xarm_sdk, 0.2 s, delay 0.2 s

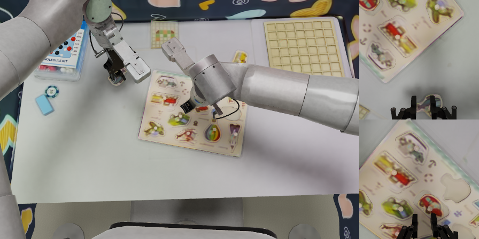R 401 -16 61, 15 10 -98, 55 -83 0, 21. L 491 173 73, -18 -13 -98, -65 76 2, 22. Camera 135 13 839, 28 1 -96, 1 -100 -1
right.set_servo_cartesian([401.0, -16.3, 60.7, 180.0, -10.4, 33.6])
right.set_gripper_position(261)
left.set_servo_cartesian([491.0, 173.0, 72.9, 178.9, -12.7, -139.1])
left.set_gripper_position(263)

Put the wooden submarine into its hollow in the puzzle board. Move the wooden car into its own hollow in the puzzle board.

right.set_servo_cartesian([399.8, -18.4, 57.2, 179.8, -10.0, 33.8])
right.set_gripper_position(267)
left.set_servo_cartesian([506.8, 201.2, 63.9, 179.5, -12.2, -141.0])
left.set_gripper_position(270)
